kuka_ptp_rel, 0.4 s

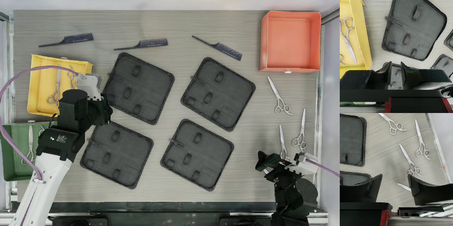R joints -13 62 28 -11 4 8, 270 -375 76, 67 -23 -71, -37 -93 -4, 78. L joints -12 112 85 -35 6 -11, 436 195 80, 43 -20 -88, -7 -98 19, 27. Camera 450 -5 844, -3 -2 -100, 1 -100 2

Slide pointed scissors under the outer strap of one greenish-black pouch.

R: PTP_REL {A1 -15.27, A2 19.83, A3 10.13, A4 4.28, A5 -6.21, A6 -9.92}
R: GRIP(69.4)
L: PTP_REL {A1 1.84, A2 21.53, A3 30.20, A4 -10.84, A5 6.04, A6 11.08}
L: GRIP(0.6)
